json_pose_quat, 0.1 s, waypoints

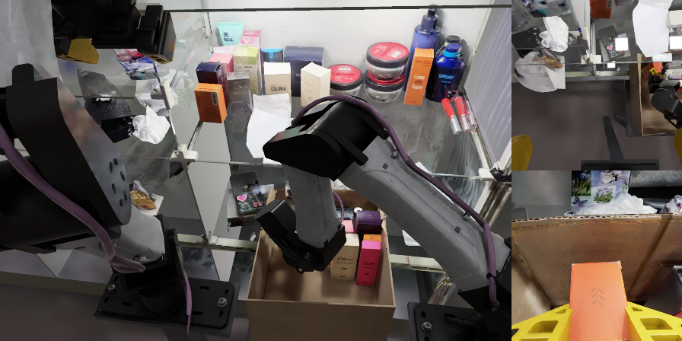R 304 50 -161, 85 3 -52, 5 -100 2, 28. L 197 278 305, 47 1 -88, 2 -100 0, 94. Camera -243 5 552, 68 18 -71, 16 -98 -8
{"right": {"position": [0.304, 0.050, -0.161], "rotation": [0.002, -0.871, -0.025, -0.490], "gripper": 0.028}, "left": {"position": [0.197, 0.278, 0.305], "rotation": [0.004, -0.971, -0.009, -0.241], "gripper": 0.094}}

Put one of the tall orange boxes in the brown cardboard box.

{"right": {"position": [0.314, 0.055, -0.169], "rotation": [0.013, -0.871, -0.038, -0.491], "gripper": 0.023}}
